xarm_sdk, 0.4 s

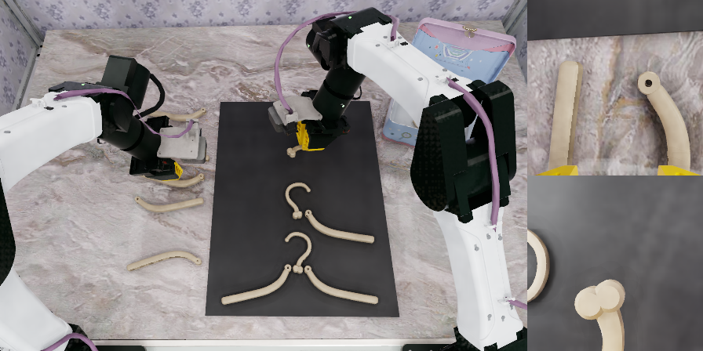R 386 -68 62, -26 36 -90, 92 38 -11, 8. L 354 178 55, 13 -36 -93, -99 3 -15, 31. Camera 1 -1 704, 44 2 -90, 0 -100 -2
right.set_servo_cartesian([386.4, -67.8, 61.7, -172.8, -25.2, 109.2])
right.set_gripper_position(70)
left.set_servo_cartesian([353.9, 177.8, 55.4, -170.7, -20.4, -95.3])
left.set_gripper_position(285)

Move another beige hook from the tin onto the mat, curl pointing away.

right.set_servo_cartesian([381.5, -65.1, 55.1, -184.0, -26.5, 138.5])
right.set_gripper_position(0)
left.set_servo_cartesian([333.8, 182.3, 35.3, -176.3, -21.9, -96.1])
left.set_gripper_position(291)
